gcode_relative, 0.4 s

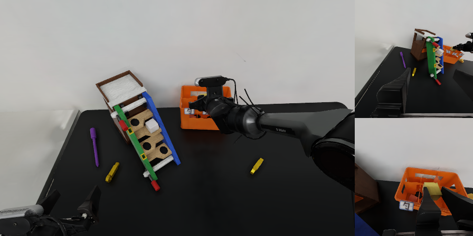R 520 -49 163, 86 11 -49, 11 -99 -2, 31. L 175 288 201, 94 -6 -33, 0 -99 17, 100. Camera 27 36 628, 65 3 -76, -1 -100 -4

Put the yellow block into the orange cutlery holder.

T1 G91 G1 X-0.3 Y0.4 Z0.3 A0.1 B-0.2 C-0.1 S45.3
